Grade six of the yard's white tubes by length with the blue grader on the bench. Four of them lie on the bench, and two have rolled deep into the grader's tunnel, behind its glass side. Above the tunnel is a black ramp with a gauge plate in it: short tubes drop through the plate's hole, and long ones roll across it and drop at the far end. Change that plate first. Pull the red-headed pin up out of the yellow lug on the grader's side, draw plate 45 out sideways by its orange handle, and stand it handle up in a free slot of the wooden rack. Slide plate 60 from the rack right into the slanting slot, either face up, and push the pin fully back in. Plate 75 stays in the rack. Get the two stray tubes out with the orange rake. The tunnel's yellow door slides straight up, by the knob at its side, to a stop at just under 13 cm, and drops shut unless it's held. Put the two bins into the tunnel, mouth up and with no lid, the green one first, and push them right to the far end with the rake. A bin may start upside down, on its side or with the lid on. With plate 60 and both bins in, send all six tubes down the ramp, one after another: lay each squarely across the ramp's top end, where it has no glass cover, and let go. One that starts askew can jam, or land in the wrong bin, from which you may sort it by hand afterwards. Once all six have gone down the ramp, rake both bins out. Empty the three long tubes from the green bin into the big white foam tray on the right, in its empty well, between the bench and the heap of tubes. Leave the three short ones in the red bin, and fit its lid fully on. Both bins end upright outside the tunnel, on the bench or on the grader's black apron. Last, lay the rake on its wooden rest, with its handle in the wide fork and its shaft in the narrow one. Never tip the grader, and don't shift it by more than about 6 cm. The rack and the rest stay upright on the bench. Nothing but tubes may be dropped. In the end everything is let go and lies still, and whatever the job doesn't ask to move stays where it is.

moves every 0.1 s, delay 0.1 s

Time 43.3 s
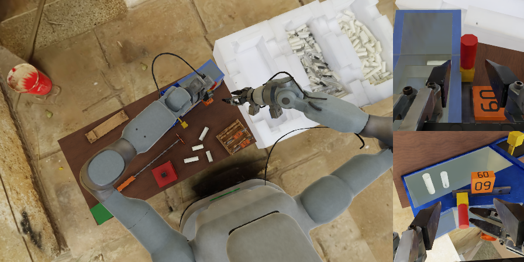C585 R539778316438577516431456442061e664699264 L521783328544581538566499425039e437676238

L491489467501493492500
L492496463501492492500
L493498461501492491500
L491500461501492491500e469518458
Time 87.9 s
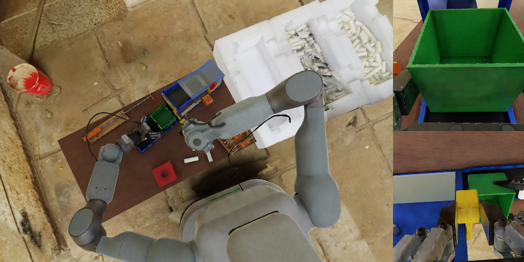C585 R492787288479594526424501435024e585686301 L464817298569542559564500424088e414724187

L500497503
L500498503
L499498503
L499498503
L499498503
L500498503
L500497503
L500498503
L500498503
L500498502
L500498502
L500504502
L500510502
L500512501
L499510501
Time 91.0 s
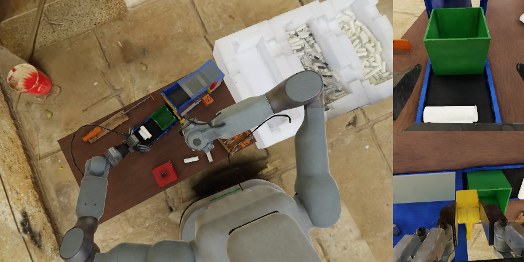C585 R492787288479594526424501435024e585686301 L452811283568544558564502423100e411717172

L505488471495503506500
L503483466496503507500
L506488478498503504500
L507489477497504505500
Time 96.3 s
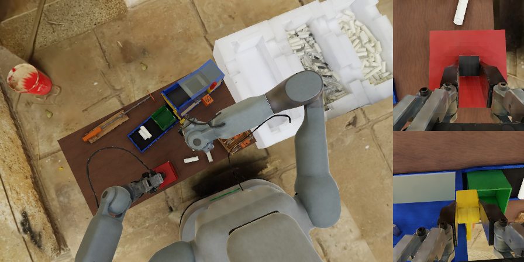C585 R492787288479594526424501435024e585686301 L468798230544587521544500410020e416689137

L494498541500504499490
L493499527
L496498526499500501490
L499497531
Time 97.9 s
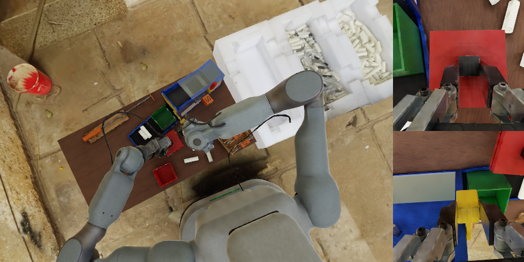C585 R492787288479594526424501435024e585686301 L475809268542587526554499416020e411716168

L507517497500495500490
L507514498500496500490
L507511498500497500490
L506509498500497499490
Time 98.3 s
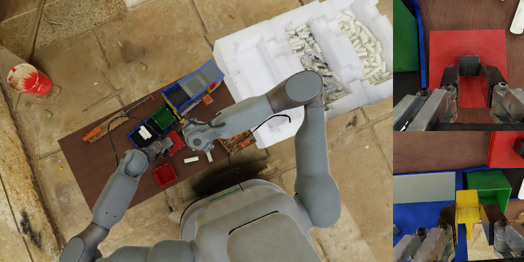C585 R492787288479594526424501435024e585686301 L476815268539587530560500420020e412719168

L505507498
L504506500500498500490
L503506501
L504506499500498500490e499498503
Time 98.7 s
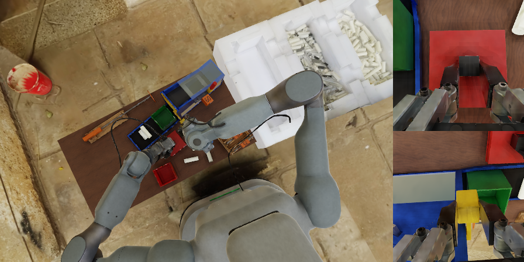C585 R492787288479594526424501435024e585686301 L477818267539587531562500422020e412720167

L503505500e499497503
L502503500
hold
hold
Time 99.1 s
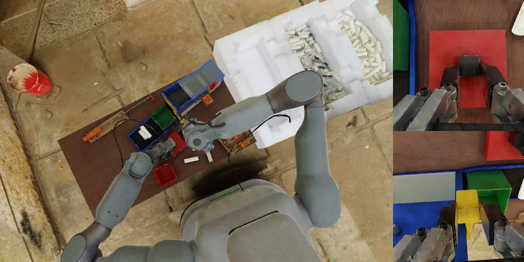C585 R492787288479594526424501435024e585686301 L478820267538587531564500423020e412720168

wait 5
L500506500
L501513501
L501511499499499500527
L500505498499499500527
L499501499500500500523
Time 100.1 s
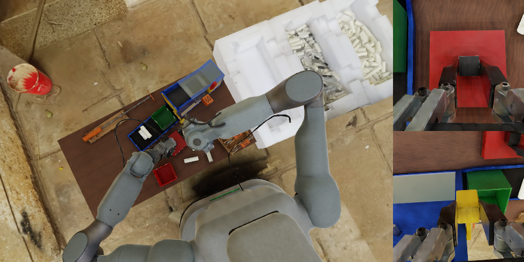C585 R492787288479594526424501435024e585686301 L479823268538587532564500423030e412721169

L500501499500500500507
L500501498
L499501498
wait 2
L491481490
L482461482500501500500
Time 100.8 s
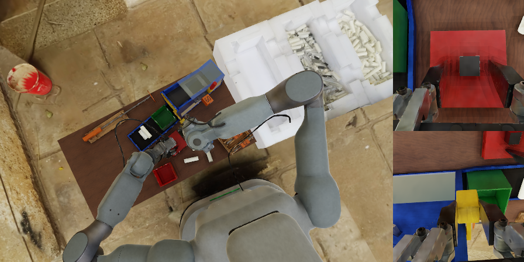C585 R492787288479594526424501435024e585686301 L478822267538587532564500423045e412720168

L478463479502504500500
L482476476502507499500
L481485472501508500500
L488491484500505501500
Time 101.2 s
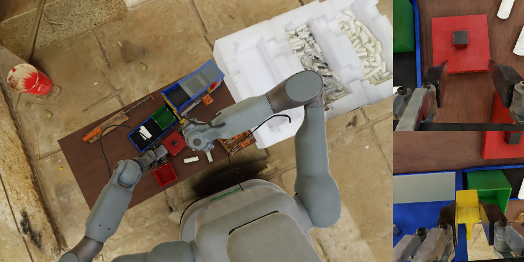C585 R492787288479594526424501435024e585686301 L470810258541586530559501419045e411709157

L489493482499504500496
L487492475500506500500
L481492472499506501500
L489494480499505500500
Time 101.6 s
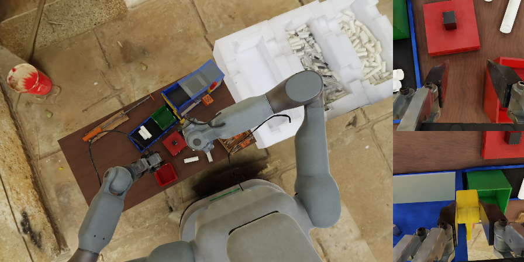C585 R492787288479594526424501435024e585686301 L464807249543586527552501415042e411702150

L492496484500504500494
L493499484500503500494
L494500484
L496501486499502500500
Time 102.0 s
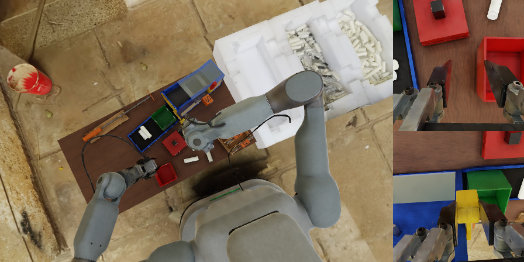C585 R492787288479594526424501435024e585686301 L460805243544586525548501412037e412697146

L498501488
L498501491499502500500
L498500492
L498500493
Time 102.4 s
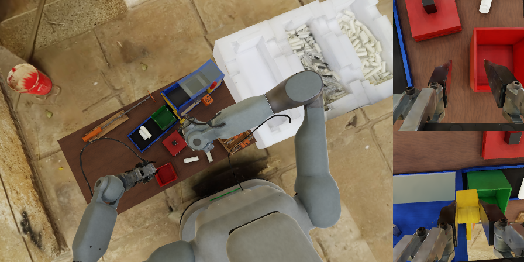C585 R492787288479594526424501435024e585686301 L459805240545586523545501411036e413695144

L497500492499501500500
L498501492
L498501494
L498501496
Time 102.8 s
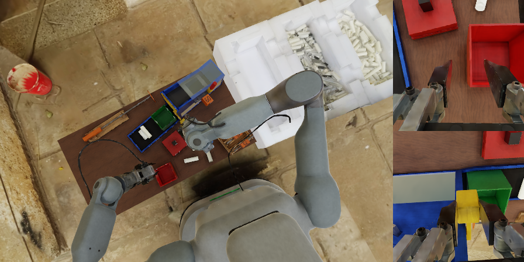C585 R492787288479594526424501435024e585686301 L459805238545586522544500410036e413694143

L499501497
L500501498
L500501498
L500501498
L500501498
L500501498
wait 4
L505509501
L509518502
L512521503
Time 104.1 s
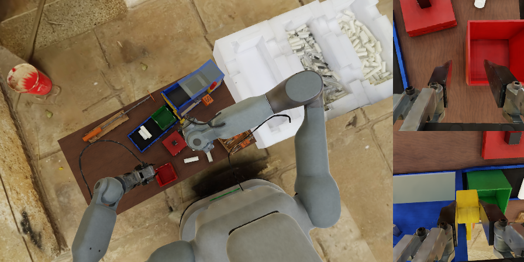C585 R492787288479594526424501435024e585686301 L459808237545587522544500410036e413695144

L509520504
L509519505
L509518505
L506511503
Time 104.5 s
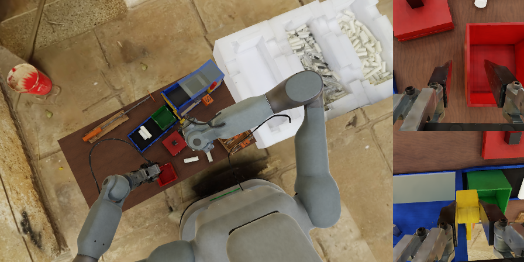C585 R492787288479594526424501435024e585686301 L464815239545587522544500410036e412700148

L501504501500500500463
L499501501500500500463
L499501502500500500475
L500500502500500500494
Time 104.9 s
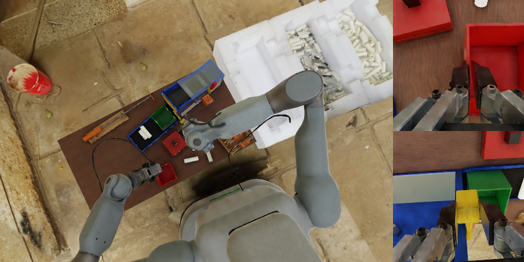C585 R492787288479594526424501435024e585686301 L464817239545587522544500410004e412701149

hold
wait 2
L500486501
L500472501
L500477503
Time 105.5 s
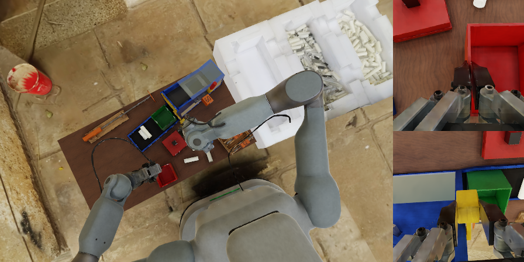C585 R492787288479594526424501435024e585686301 L464814238545587521544499410003e412701148

L502490504
L502498501
L501498501
L501498501
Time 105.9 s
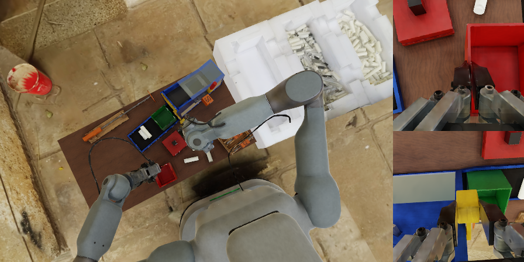C585 R492787288479594526424501435024e585686301 L464811239545587522544500410003e412699147

L501498501
L501498501
L501498501
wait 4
L494497513500498499498
L488493527501497499498
L482492536501496499498
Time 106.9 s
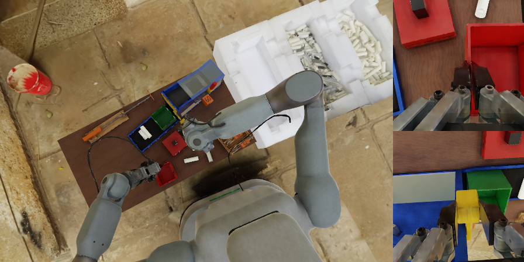C585 R492787288479594526424501435024e585686301 L464809242546586522545499411003e412700148

L486496524
L486498524500497500498
L486499529500497500498
L484497537501496500498
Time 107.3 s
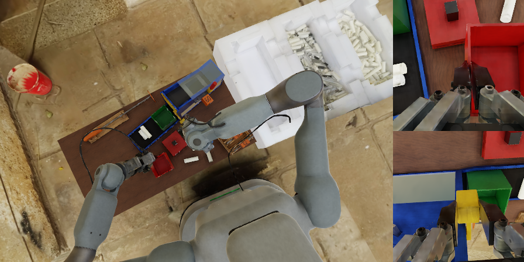C585 R492787288479594526424501435024e585686301 L459807253546586524548499412003e411704153

L488499525500497500498
L488500524500497500498
L486501530500497500498
L483500537501496501498e501521521
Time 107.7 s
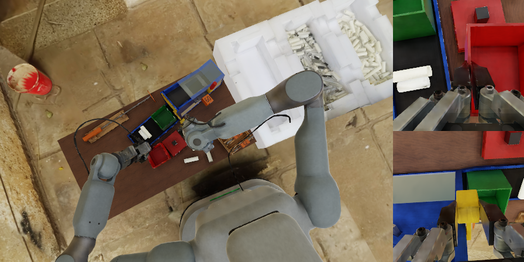C585 R492787288479594526424501435024e585686301 L455807264545585526551499414003e410709160

L486500525500497501498e502516513
L488501523500497500498
L485502528500496501498
L484500534500495501498
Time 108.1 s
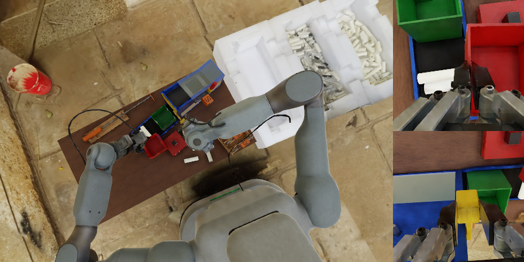C585 R492787288479594526424501435024e585686301 L450806275544586528555499416003e411714167

L487500524500496501498
L489503519500496501498
L490505518499496501498
L492504518500496501498
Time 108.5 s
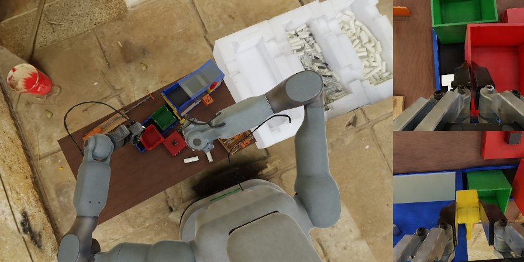C585 R492787288479594526424501435024e585686301 L445807284541586530559500419003e411718174

L493503514500496501498
L493503511500497501498
L495502510
L495502508500498500498
